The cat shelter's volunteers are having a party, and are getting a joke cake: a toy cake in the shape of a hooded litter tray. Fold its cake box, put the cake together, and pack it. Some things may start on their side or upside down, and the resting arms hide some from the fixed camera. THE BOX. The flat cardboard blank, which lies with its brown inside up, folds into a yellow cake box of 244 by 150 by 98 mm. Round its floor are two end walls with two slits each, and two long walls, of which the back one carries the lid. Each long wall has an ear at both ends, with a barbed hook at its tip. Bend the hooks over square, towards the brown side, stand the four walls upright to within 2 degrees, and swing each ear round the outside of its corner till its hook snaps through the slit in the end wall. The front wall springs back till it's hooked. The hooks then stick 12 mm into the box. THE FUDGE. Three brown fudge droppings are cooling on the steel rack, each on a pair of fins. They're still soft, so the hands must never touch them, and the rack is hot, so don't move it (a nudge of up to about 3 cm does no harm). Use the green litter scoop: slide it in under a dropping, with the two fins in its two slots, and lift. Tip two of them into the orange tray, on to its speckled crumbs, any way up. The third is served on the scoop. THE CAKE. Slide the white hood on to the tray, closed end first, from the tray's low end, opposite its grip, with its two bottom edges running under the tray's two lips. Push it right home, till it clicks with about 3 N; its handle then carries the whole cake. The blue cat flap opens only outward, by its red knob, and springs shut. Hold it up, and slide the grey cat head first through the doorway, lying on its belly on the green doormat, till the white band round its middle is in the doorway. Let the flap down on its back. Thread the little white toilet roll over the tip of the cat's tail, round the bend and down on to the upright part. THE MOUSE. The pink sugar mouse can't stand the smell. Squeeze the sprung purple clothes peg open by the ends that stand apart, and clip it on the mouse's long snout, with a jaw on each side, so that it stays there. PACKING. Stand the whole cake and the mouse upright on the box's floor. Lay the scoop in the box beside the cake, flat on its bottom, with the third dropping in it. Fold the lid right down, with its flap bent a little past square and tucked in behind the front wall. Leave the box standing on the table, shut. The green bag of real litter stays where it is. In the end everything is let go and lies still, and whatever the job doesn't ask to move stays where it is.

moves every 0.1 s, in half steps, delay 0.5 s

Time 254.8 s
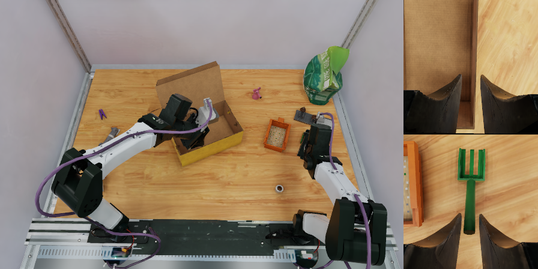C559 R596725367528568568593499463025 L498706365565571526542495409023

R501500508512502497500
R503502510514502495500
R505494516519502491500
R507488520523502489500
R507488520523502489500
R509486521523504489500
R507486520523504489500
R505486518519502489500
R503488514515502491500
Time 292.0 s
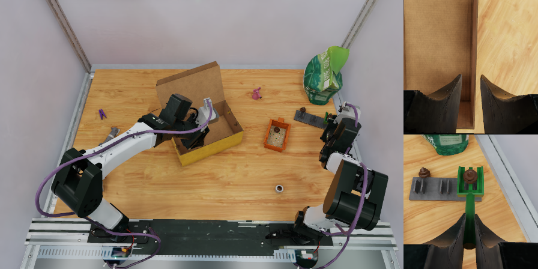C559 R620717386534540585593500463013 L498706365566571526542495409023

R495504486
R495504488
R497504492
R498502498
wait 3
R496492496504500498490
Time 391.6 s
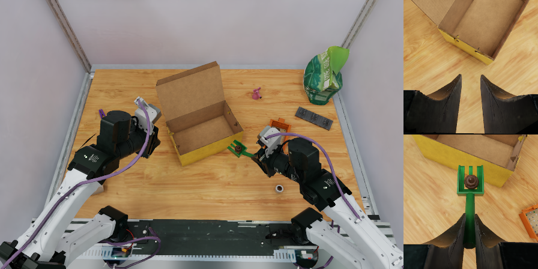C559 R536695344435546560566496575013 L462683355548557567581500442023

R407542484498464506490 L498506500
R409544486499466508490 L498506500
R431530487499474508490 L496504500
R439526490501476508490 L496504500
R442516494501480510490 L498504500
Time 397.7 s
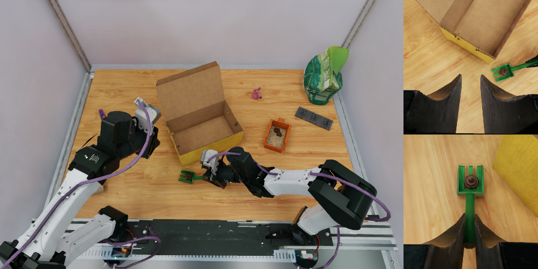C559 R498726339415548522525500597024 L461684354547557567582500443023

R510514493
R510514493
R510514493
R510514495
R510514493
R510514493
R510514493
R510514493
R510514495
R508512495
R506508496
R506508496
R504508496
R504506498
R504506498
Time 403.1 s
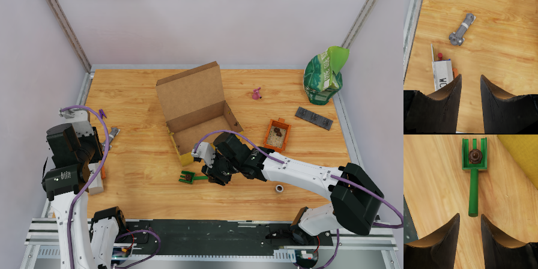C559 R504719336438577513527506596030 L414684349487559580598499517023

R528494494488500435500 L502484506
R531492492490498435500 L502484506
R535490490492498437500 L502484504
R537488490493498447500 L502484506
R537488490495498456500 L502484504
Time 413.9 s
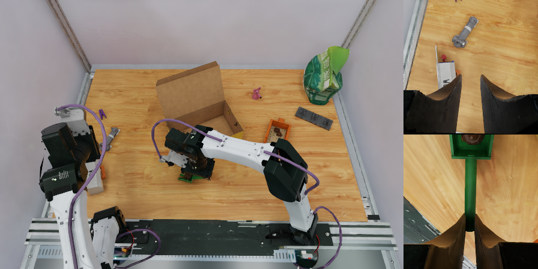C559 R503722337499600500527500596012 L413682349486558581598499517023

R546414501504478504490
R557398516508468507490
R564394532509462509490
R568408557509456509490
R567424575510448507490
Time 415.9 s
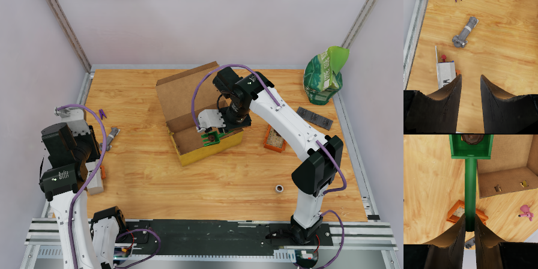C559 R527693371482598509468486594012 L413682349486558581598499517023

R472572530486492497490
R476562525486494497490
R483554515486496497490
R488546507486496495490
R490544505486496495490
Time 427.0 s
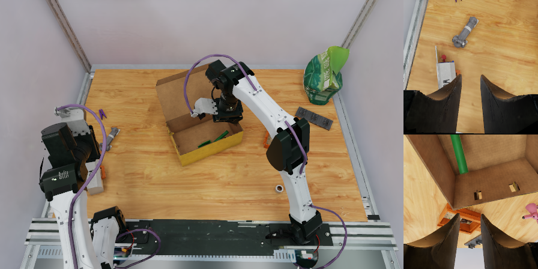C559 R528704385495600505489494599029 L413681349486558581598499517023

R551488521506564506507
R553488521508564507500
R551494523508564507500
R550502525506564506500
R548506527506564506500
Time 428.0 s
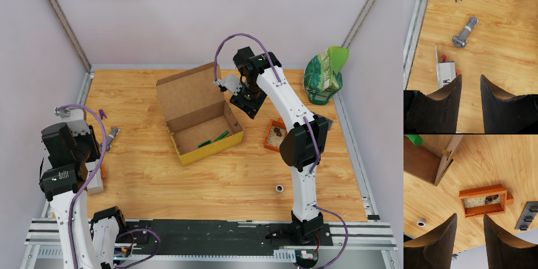C559 R545700390495599512553492584037 L413681349486558581598499517023

R550514529510564507500
R550514531510564507500
R552516533512564507500
R552518533512564507500
R552522533512564507500
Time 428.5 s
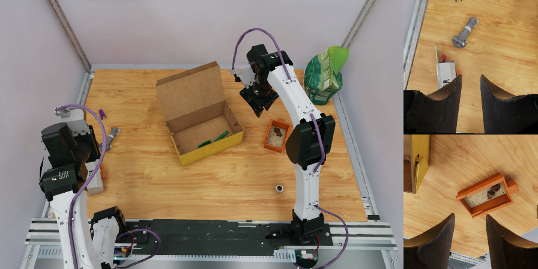C559 R553702393497599515578493562043 L413681349486558581598499517023

R552522535512564507500
R552526535512564505500
R554528536512564505500
R554536536512564505500
R554540536512562505500
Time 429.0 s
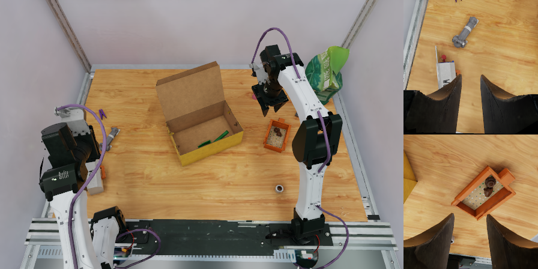C559 R561706395500598517594494533044 L413681349486558581598499517023

R542530533512550503500
R536530530512542503500
R530528530510536501500
R528530526508532501500
R530526526508530501500
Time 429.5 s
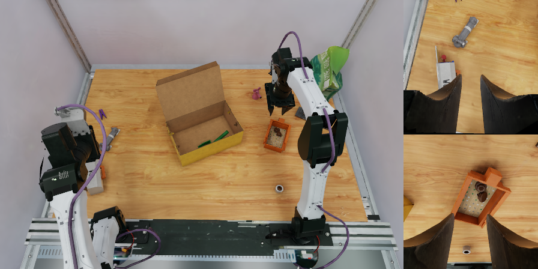C559 R570713398504598519600497497044 L413681349486558581598499517023

R531528524508526501500
R529530520506524500500
R527528520504522498500
R527526520504520498500
R527526520504520498500
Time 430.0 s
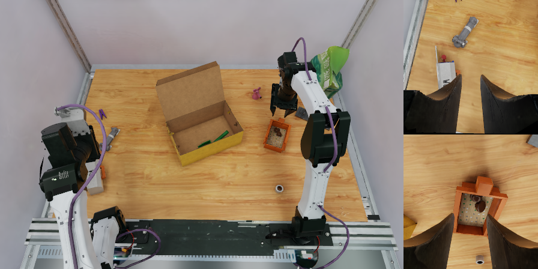C559 R573717401506598521598499479044 L413681349486558581598499517023

R525526518504518498500
R523524514502516498500
R521520513502512498500
R519516513502510498500
R519516511500510498500
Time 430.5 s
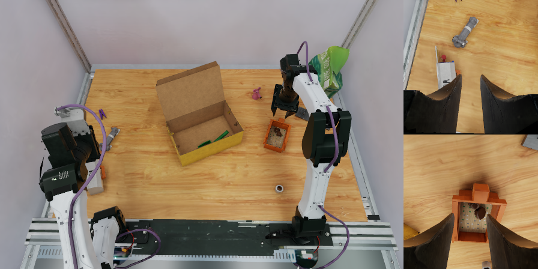C559 R575720402507597522596500473044 L413681349486558581598499517023

R519516511500510498500
R519516509500510498500
R519516511500510498500
R519516511500510498500
R519516511500510498500
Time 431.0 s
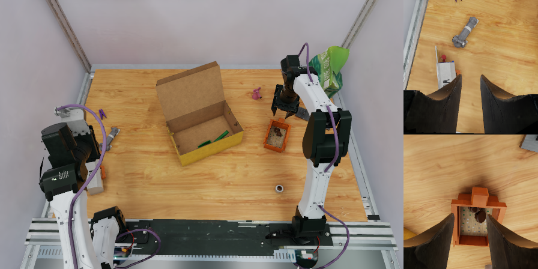C559 R575721402507597523595500470044 L413681349486558581598499517023

R519516511500510498500
R519516511500510498500
R517516509500508498500
R513516509
R506514506
R500512504
R500510502
R500508502
R500508502
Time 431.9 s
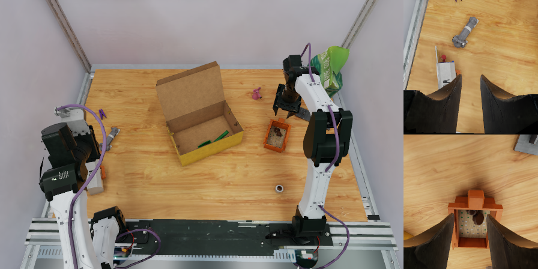C559 R578721403509597524594500466044 L413681349486558581598499517023

R500510502
R500508502
R500510502
R500508502
R500510502
R500508502
R500510502
R500508502
R500508502
R500508502
R500510502
R500508502
R500508502
R500506502
R500506502
R500506502
R500506502
R500506502
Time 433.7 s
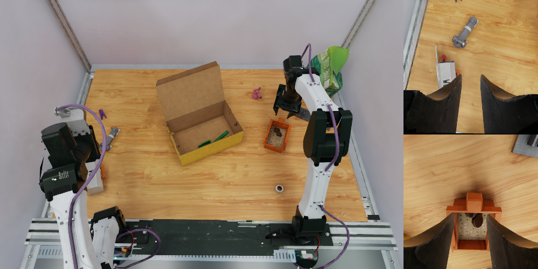C559 R578722403509597523594500466044 L413681349486558581598499517023

R500512502
R502518502498502500500
R506530502500504500500
R508538501
R508538499498506500500
R506534500
R504530504
R502528500
R502524498
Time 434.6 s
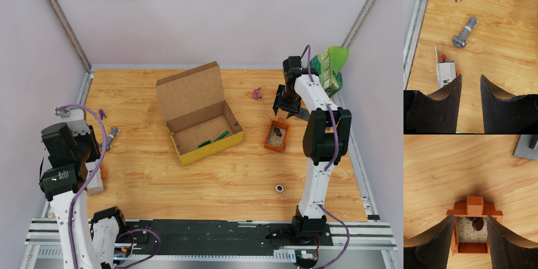C559 R578725404509597524594500465044 L413681349486558581598499517023

R502524496
R502524496
R502522496
R502520496
R502518496
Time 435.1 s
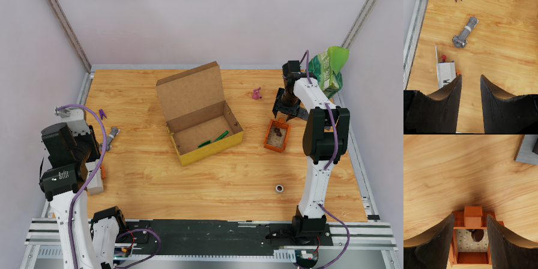C559 R579730404509597523593500463044 L413681349486558581598499517023

R502514494
R503512492
R502510494
R502508494
R502508494
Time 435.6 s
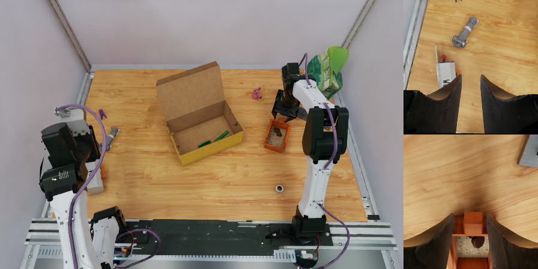C559 R579732405509597524593500463044 L413681349486558581598499517023

R502506494
R500506494
R500506494
R500506494
R500506494
R500506494
R500506494
R500504496
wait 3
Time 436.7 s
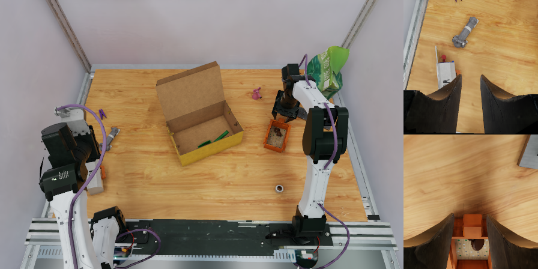C559 R579733405510597523593500463044 L413681349486558581598499517023

R500502500500500500460
R500500500500500500460
R500500500500500500466
R500500500500500500477
R500500500500500500477
R500500500500500500477
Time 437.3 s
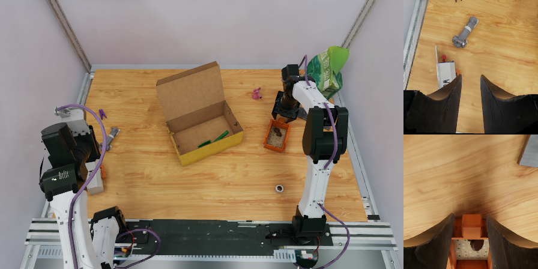C559 R579733404510597523593500463034 L413681349486558581598499517023

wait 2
R500498500
R500494500
R500486500
R500478500
R500474500
R500472500
R500472502
R500472504
R500472504
R500474504
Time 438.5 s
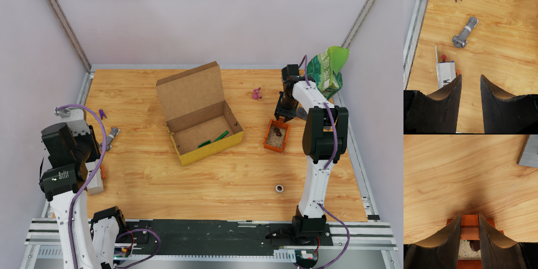C559 R579733404510597522593499463024 L413681349486558581598499517023

R500476504
R500480502
R500480504
R500480504
R498480504
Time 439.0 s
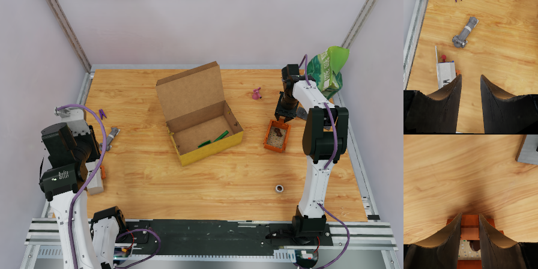C559 R579732404510597522593499463024 L413681349486558581598499517023

R498484504
R498484502
R498484504
R498484504
R498484504
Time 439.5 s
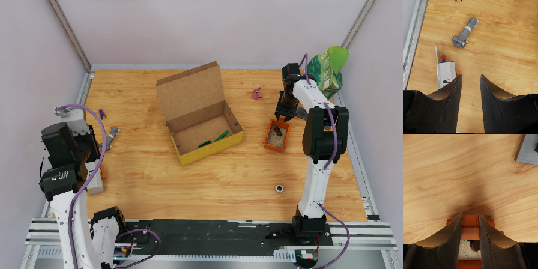C559 R579732404510597522593499463024 L413681349486558581598499517023

R498484504
R498484504
R500484504
R500486502
R498488502
R498488502
R500490502
R498488502
R498488502
R500488502
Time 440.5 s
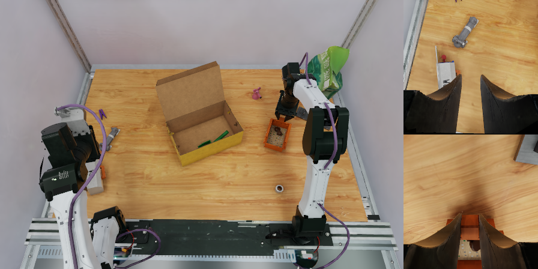C559 R579731404510597521593499463024 L413681349486558581598499517023

R500488502
R500488502
R498490502
R498488502
R498476502
R500464502
R500452502
R500446502
R497460488502506500490
R496472476502512500490
R491484453500526500490
R486490433500536500490
R479496420500546500490
R475496418504552500490
R471498424506556500490
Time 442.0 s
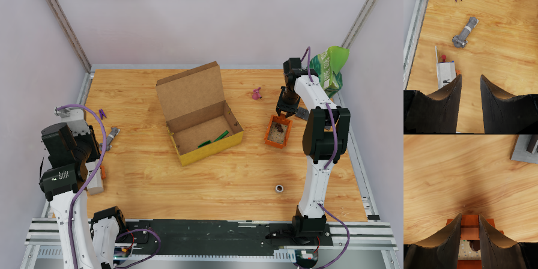C559 R579726404510597522592499461024 L413681349486558581598499517023

R469500426508558501490
R471502428508558501490
R473506426508560499490
R473508426506558498490
R474508432506554498490
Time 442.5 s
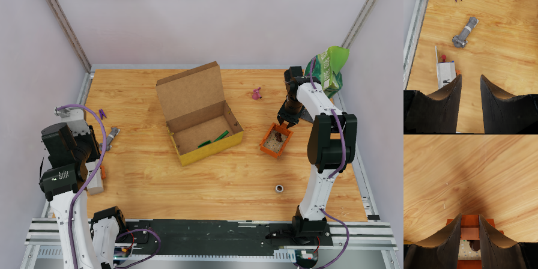C559 R578725389516598515579497438024 L413681349486558581598499517023

R480508445504544500490
R485508449502538500490
R487508455500532498490
R487510455500526498490
R487508457498520498490
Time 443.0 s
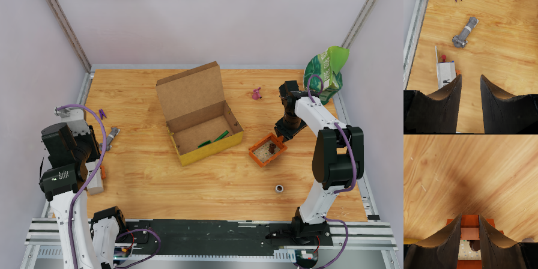C559 R574725375521597511553498415024 L413681349486558581598499517023

R491510457496516498490
R494508466496512498490
R494510464494510498490
R492510461494510498490
R493510457494510498490
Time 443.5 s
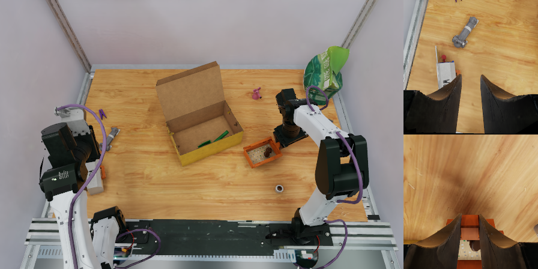C559 R572726369523597510535501406024 L413681349486558581598499517023

R492508461494508498490
R494508468494504498490
R496508474494502498490
R498510476494500498490
R498510474492498497490
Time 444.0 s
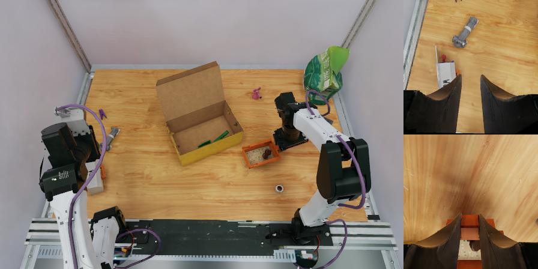C559 R571726366523597508527502404024 L413681349486558581598499517023

R498510474492496497490
R498510474492496497490
R498510476492496497490
R498510476492496497490
R498510476494496498490
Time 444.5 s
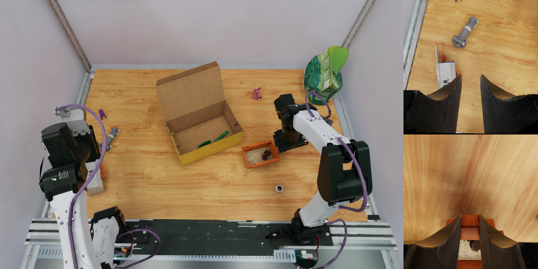C559 R571726366523597508524502403024 L413681349486558581598499517023

R498510476494496498490
R498510476492496497490
R497508478494496498490
R495508478494496498490
R497508478494496498490
R497508478494496498490
R497508478494496498490
R497508478494496498490
R497508478494496498490
R497506480494496498490
R497504486
R499502492
R500502496
R500502496
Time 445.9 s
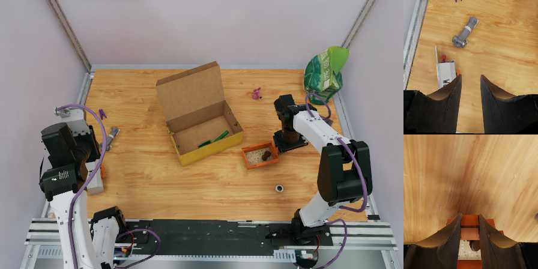C559 R571726364523597507524501403024 L413681349486558581598499517023

R500502496
R500502496
R500502496
R500502496
R500502496
R500502496
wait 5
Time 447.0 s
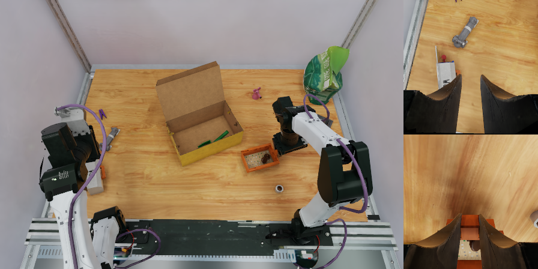C559 R571727363524597506525499403024 L413681349486558581598499517023

R500504500
R500510500
R500520500
R500526504
R499524510
R499524516506500500490
R499524518506500500490
R497526516
R497526516
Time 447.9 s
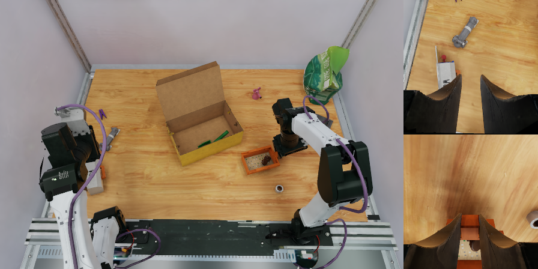C559 R571728361524597504525497403024 L413681349486558581598499517023

R497526516
R499524514
R499522514
R499518514
R499516514
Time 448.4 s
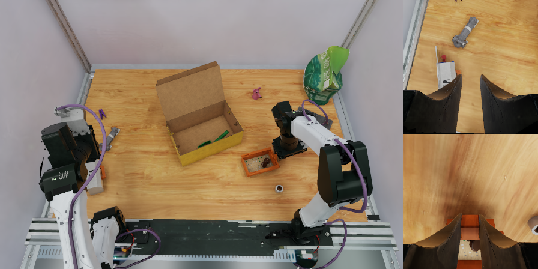C559 R571731361524597505526498403024 L413681349486558581598499517023

R499514512502500500514
R499512512502500500514
R499512510500500500513
R499512510
R499512510
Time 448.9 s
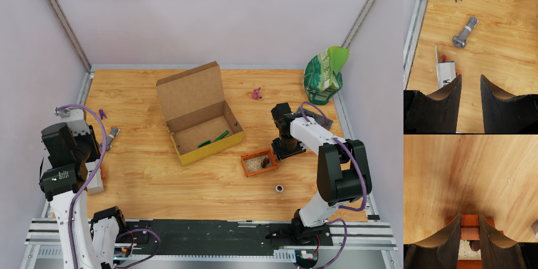C559 R571733361524597506526499403024 L413681349486558581598499517023

R499512510
R499512510
R499510510
R499506510
R499500510
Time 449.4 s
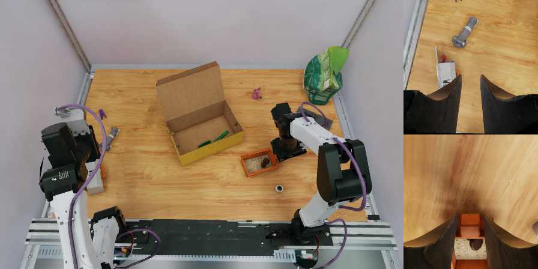C559 R571733361524597506526499403036 L413681349486558581598499517023

R500498506
R500498504
R500498504
hold
hold
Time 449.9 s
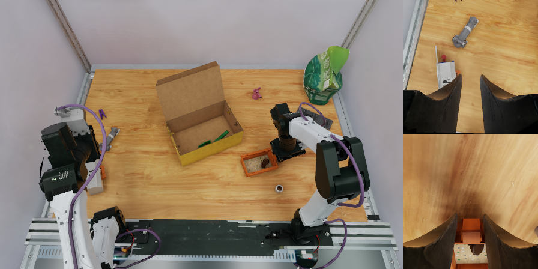C559 R571735362525597505526499403036 L413681349486558581598499517023

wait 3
R500498504
hold
R500498504
R500488504 L500506500496502504506
R500480502 L500510500492504505506
R500460502 L498520498481510511510
R502444498 L498530496473514516506
R502434494 L498538494465520522510
R503428490 L499538492462522528506
R503444486 L495536490460524529510
R503462482 L491536487460526529506
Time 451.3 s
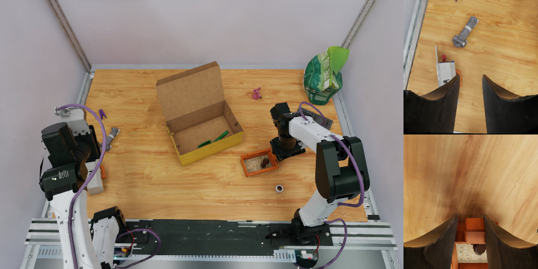C559 R571734363524597506526500403036 L413682350486559580599500517030

R503480482 L489532485460526529509
R503486482 L489532485460528529506
R503486486 L491532485460530529509
R503486488 L491532485460532529506
R503486490 L491532485460532529509
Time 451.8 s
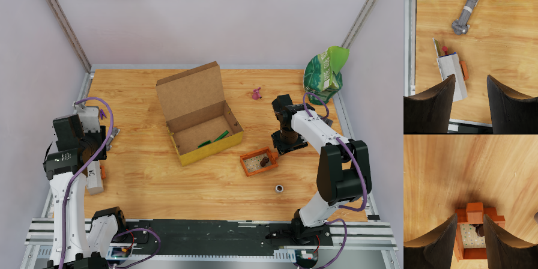C559 R570726365524597507526501403036 L413691351489574567599512504042

R503486490 L491530485458534527506
R503486490 L491530485458534527509
R503486490 L489528485458534527505
R503486490 L491528483460536527509
R501486492 L491528483460536525505
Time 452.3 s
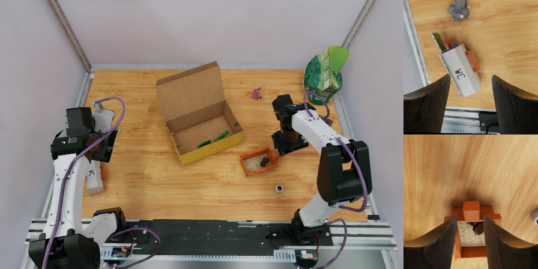C559 R570725364524597506526499403036 L412699350487586550595524483054

R500490494 L489526485460538525507
R500494496 L489528483458538525500
L489528483456538525500
L489526481456538523500
L489526481456540523500
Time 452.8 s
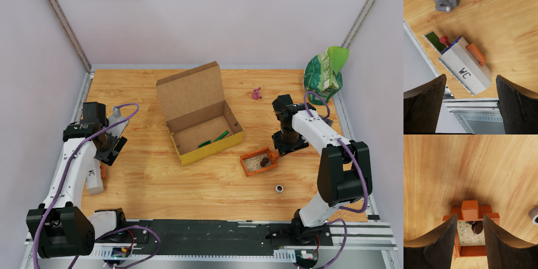C559 R571724363524597506526499403036 L412707350483594531585530456068

L487524481456540523500
L489524481454542523500
L489526479454542523500
L489524479455540521500
L487520479459538521500
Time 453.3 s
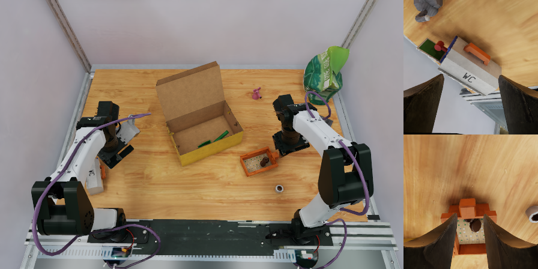C559 R571724362524597505526499403036 L411714351478596516571527435071

L487514479465532518500
L487510479467528516500
L489510477469526516500
L489512477467526516500
L491508477471522514500
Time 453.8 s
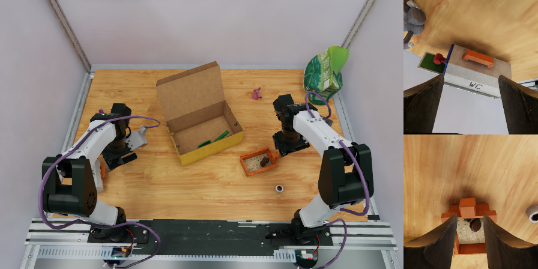C559 R571723362524597506526499403036 L411720351470595502553518417071

L492506475473520512500
L490504475475518512500
L492502475477514511500
L492502475479512509500
L492498475481508509500
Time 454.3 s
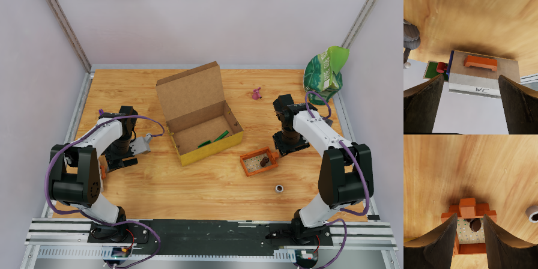C559 R571723362524597506526499403036 L410724352464593494538509408071

L494496476484508507500
L494496474484506507500
L494496474486506507500
L494496474486506507500
L494496474486506507500
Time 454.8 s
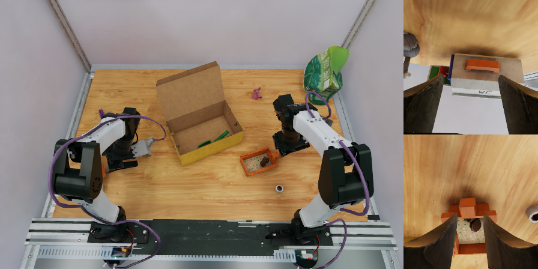C559 R571723362524597506526499403036 L410725352462592492534506406071

L494496474486506507500
L494496474484506507500
L494496474484506507500
L494496474486506507500
L494496474486504507500
L494496474486504507500
L494496474486504505500
L494496474486504505500
L496496474486504505500
L496496474486504505500
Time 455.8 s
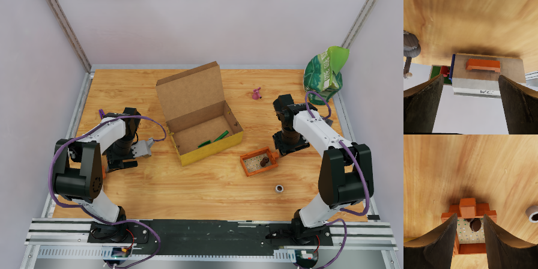C559 R571723362524597506526499403036 L410725352461592492533506406071

L494496474486502505500
L494496474486502505500
L494496474486502505500
L494496474486502505500
L494496474486502505500
L496498476486502505500
L497498480490502503500
L499500488492502501500
L499500492
L498500496
hold
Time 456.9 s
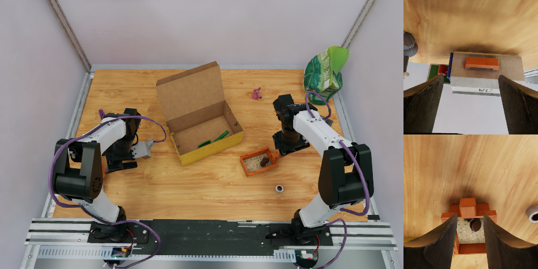C559 R571723362524597506526499403036 L409725350460591489532503405071

hold
L498506494
L497510492498500498500
L493522488500498496500
L493526490502498494500
L494524498504498494500
L496522504509496493500
L495520510509496493500
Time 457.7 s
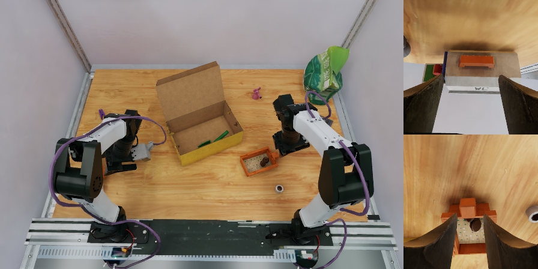C559 R571723362524597506526499403036 L409725349459590486531500405071

L495522508509496493500
L495522508509498493500
L497524508507498492500
L499518508506498494500
L499516510506498494500
